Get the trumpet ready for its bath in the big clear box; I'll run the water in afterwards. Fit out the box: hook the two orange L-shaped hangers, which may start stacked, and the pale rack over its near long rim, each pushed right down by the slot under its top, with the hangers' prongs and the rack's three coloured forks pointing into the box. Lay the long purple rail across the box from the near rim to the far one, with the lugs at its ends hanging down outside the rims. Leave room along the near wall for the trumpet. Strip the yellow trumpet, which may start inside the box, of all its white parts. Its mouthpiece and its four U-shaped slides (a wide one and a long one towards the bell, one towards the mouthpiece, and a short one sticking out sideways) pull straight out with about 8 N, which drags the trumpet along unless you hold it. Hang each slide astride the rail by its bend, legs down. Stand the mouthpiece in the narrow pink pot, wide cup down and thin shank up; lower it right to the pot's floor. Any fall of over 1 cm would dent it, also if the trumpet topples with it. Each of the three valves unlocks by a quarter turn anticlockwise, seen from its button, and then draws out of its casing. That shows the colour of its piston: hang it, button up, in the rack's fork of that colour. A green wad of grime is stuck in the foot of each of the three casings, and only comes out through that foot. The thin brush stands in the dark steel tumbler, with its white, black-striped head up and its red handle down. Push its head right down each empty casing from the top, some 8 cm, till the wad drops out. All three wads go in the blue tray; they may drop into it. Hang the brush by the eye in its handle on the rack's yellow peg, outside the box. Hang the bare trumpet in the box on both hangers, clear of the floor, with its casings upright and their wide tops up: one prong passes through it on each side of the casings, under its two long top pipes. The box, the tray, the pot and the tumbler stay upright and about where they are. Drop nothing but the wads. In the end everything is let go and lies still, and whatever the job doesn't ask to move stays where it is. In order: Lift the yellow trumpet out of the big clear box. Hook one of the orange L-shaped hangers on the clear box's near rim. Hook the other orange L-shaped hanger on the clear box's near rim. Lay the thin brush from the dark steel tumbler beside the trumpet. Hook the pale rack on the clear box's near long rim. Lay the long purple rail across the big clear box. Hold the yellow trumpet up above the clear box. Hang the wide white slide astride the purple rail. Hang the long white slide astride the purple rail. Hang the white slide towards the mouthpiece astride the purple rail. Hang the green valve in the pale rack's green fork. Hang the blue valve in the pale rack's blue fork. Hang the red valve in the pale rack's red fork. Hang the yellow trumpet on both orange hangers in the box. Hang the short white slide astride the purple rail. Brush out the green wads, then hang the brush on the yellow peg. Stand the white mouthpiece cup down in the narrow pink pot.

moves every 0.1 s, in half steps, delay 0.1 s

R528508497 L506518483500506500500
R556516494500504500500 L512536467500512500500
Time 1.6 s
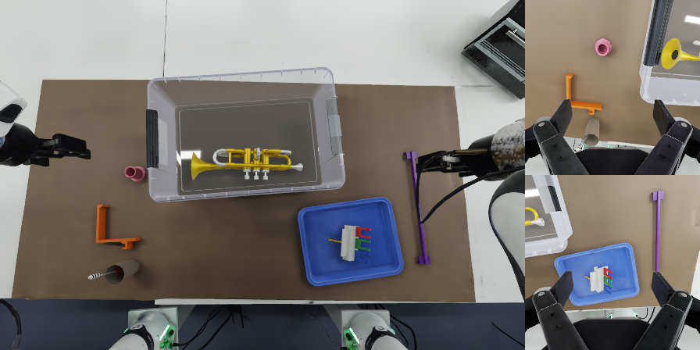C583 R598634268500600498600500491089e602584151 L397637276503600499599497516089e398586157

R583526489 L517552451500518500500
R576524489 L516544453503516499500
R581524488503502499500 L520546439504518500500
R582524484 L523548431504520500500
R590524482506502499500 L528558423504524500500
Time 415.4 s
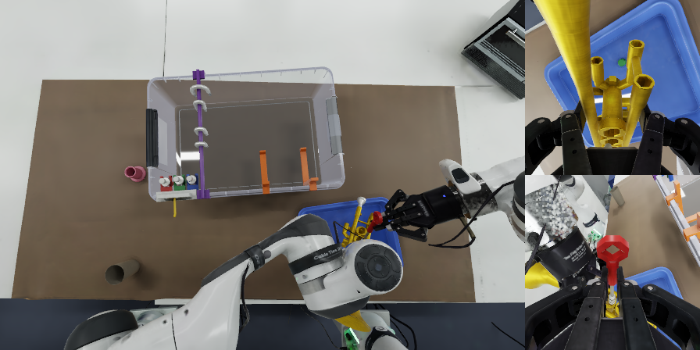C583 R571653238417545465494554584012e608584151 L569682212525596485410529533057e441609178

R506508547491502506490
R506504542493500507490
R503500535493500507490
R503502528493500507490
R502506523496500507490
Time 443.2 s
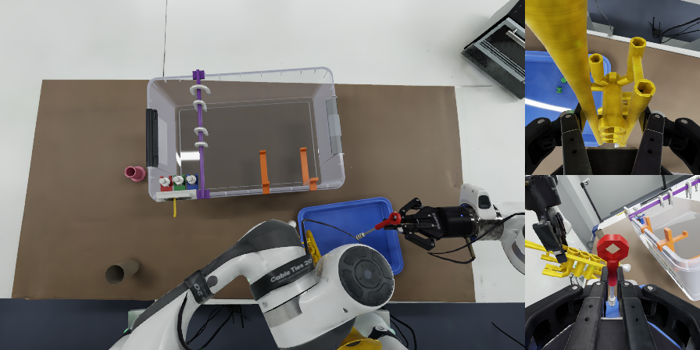C583 R580657238402521495504543590012e613583144 L539663202505596472401501486057e428596169

L550572518536568488490
L551572516534566488490
L551572516533566490490
L551572516531562492490
L552570515531560492490
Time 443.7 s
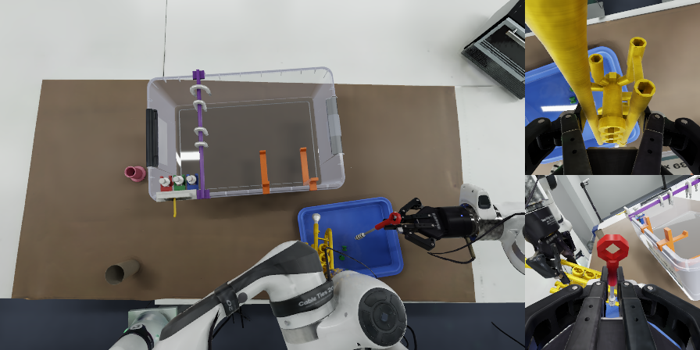C583 R580657238402521495505543590012e613583144 L544675201502599488403505522057e431596168

L553568513529556492490
L552564512526554493490
L548556514523548494490
L547548516520544494490
L540532519518532495490
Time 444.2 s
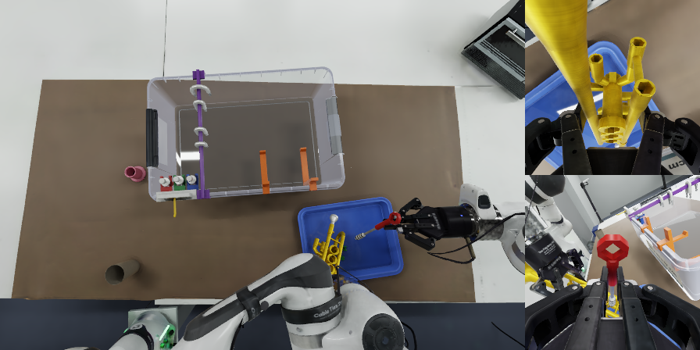C583 R580657238402521495505544590012e613583144 L548687199502600499412502547057e433598169

L535520520513524494490
L531510522513518494490
L528504523510516495490
L527504525510516495490
L525504523510516495490
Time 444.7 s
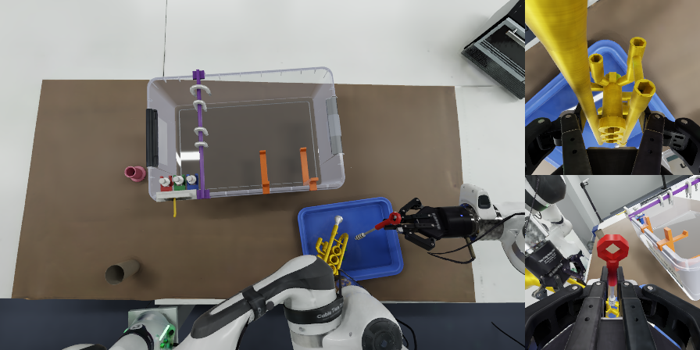C583 R580657238402521495505544590012e613583144 L550689199502600502415501552057e434599169

L524504518509512497490
L518504512506508499490
L513502506
L509498504
L505496503
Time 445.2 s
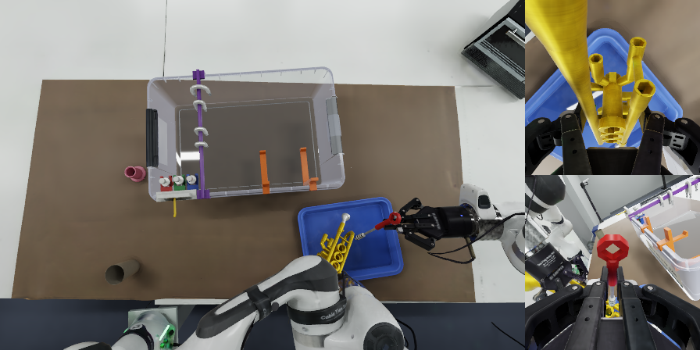C583 R580657238402521495505544590012e613583144 L553690201504600506418500558057e436600170

L501496503
hold
L496498500
L494500498
L494500498
L494508498
L497516498
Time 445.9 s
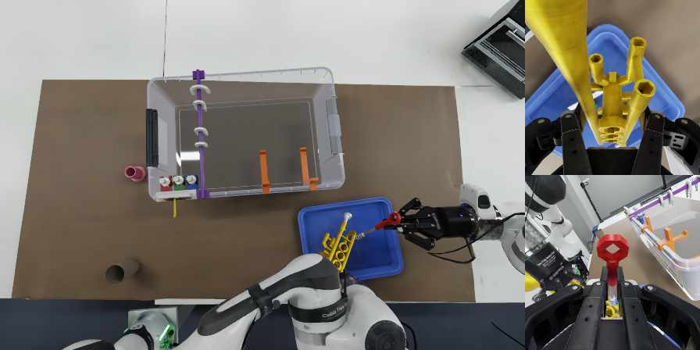C583 R580657238402521494504544590012e613583144 L554690202505600506418500558057e436600170

R498510496 L497526498
R495520492 L497532498
R493528486 L497530498497500501490
R490536482 L498524496494498501490
R490540479 L499516497493498503490
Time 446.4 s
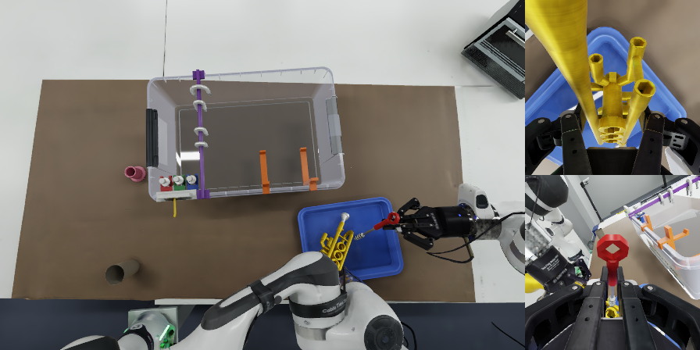C583 R580659238403521494504545589012e613583144 L553693202503600505419500558057e437601171

R488542478 L499508497490500505490
R490544479506500502490 L500502496486500507490
R488544478506500502490 L500502493485500509490
R490542479506500502490 L501506491483498508490
R490538482506500502490 L501508487481498507490
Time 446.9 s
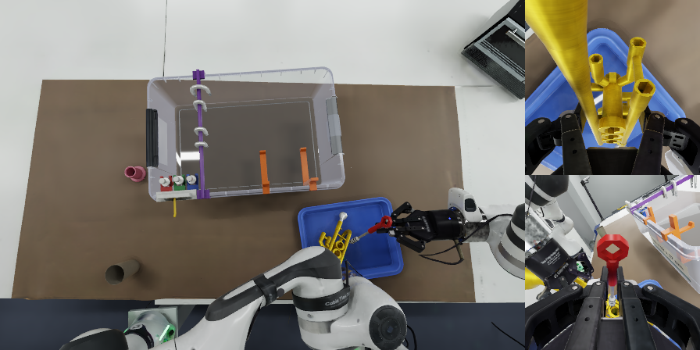C583 R578664235402521493504546588012e612583146 L553694203500600502419498558057e439604173

R492534483508500503490 L500510486481498507490
R493530486508502503490 L498512484481498507490
R493528486508502503490 L498512484481498507490
R493528486506502502490 L498512484483498508490
R493524488507502500490 L498512484484498506490
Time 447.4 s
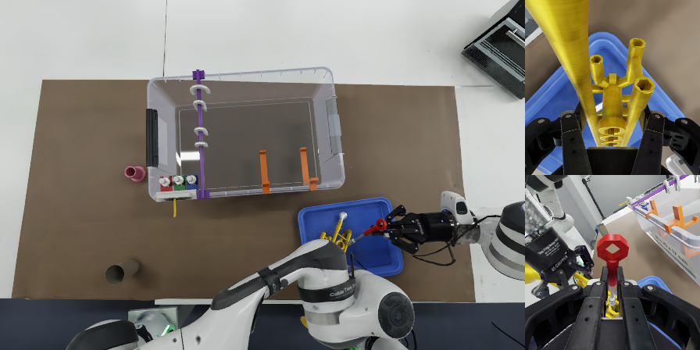C583 R577668233402520492503547588012e612583147 L553693203496600496419499558057e441606175

R494520491507502500490 L498512484487498506490
R495514492509502501490 L498512484489500502490
R495512492509502501490 L500512486490500501490
R495512492507502500490 L500512486490500501490
R495512492506502502490 L499512487493500500490
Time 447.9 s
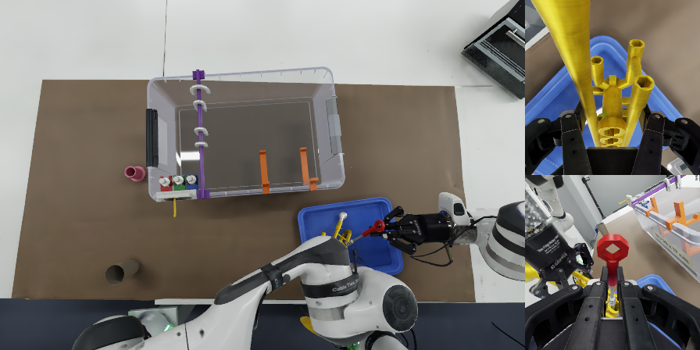C583 R577670232402520492503546589012e612584148 L552694202493600493418499558057e443608176

R497508493506502502490 L502508489
R496502495 L503506492
L503502495
R501496498 L504498498
R501494498 L503496499
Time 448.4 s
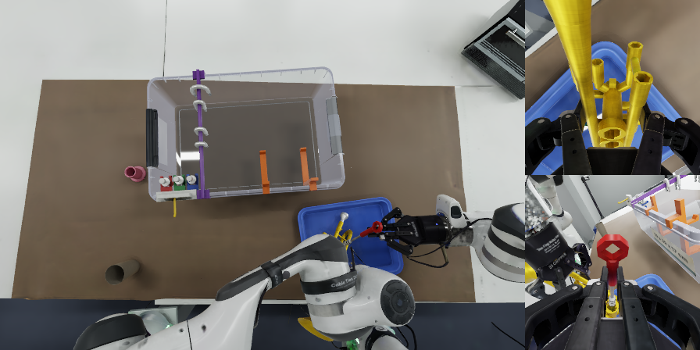C583 R576672232402520494503544590012e612584148 L552695201493599490418500558057e443609177

R501494498 L502494501
R501494498 L502494501
R501494498 L502496501
R501494498 L503496502
R501494498 L501496503
R501496498 L501496503
L498496503
L498496503
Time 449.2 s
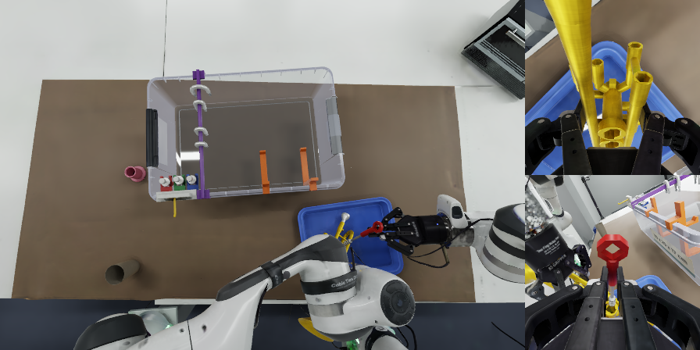C583 R576671232402520494503543590012e612583147 L553695201494599490419501558057e443609176

L498496503
L498496503
L496496502
L497496501
L497498501
L497498501
R498506496 L497498501
R494514494 L497498501
R494520491 L497498501
R492524490499500502490 L497498501
R490526489
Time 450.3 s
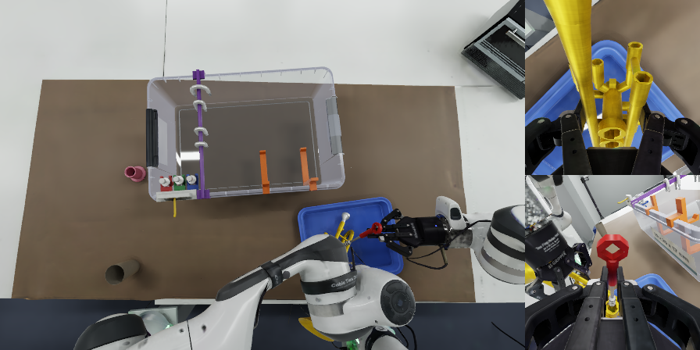C583 R576673231402520494504544590012e612583147 L553695201494599490419501558057e443609176

R492530490
R489538488
R487544487
R482554484
R481560481
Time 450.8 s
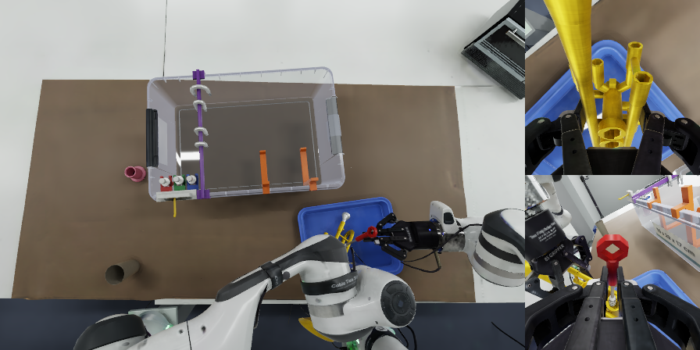C583 R574677228402520495504544589012e612583147 L553695201494599490419501558057e443609176

R481562481
R482562484
R487548491
R489544495
R489540495
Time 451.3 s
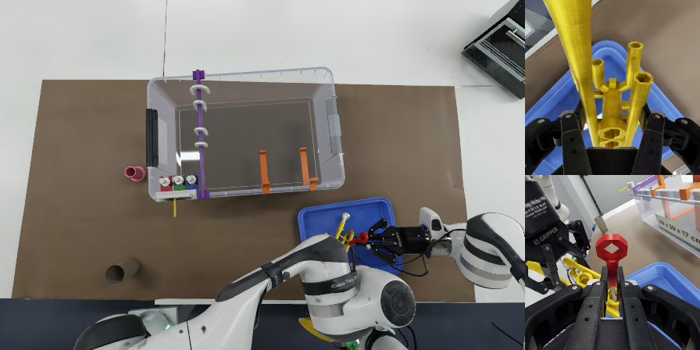C583 R571684224402520495504544590012e611584149 L553695201494599490419501558057e443609176

R489540495
R491540496
R491538496
R492540495
R492540495
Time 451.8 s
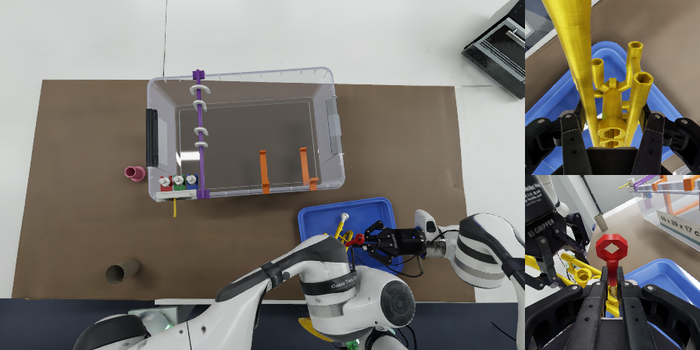C583 R570688222402519495504544590012e610584151 L552695201494599490419500558057e443609176

R492540495
R494536498
R496530500
R496526502
R498522503
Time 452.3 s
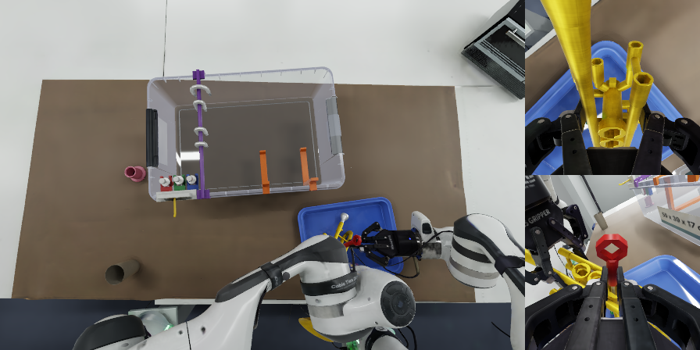C583 R569690221402519495504544590012e610584152 L552695201494599490419500558057e443609176

R498522503
R498522503
R498520503
R498514503
R500506504
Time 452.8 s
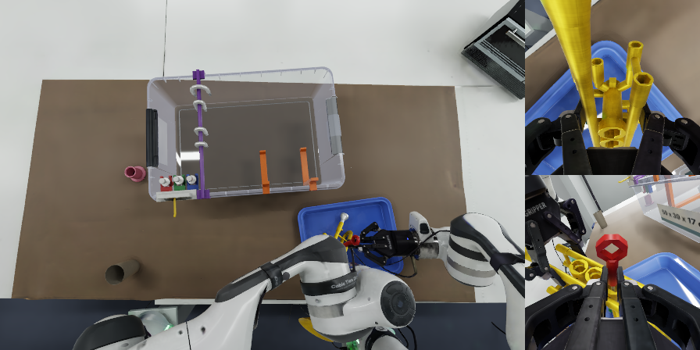C583 R569692221402519495504544590012e609585154 L552695201494599490419500558057e443609176

R502498508
R502494508
R502492508
R503494507
R503496502
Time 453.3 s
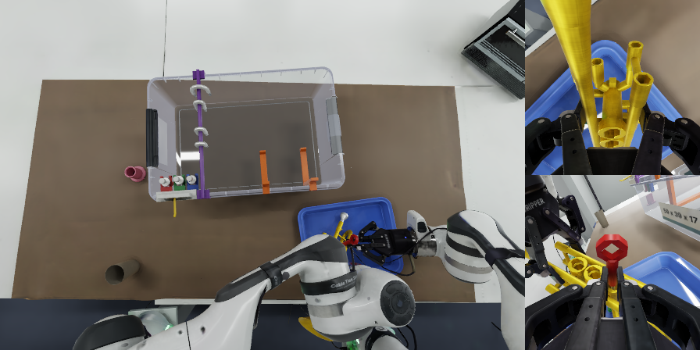C583 R568693221402519494503544590012e608586157 L552695201494599491418500558057e443609176

R503498502
R504498500
hold
hold
hold
hold
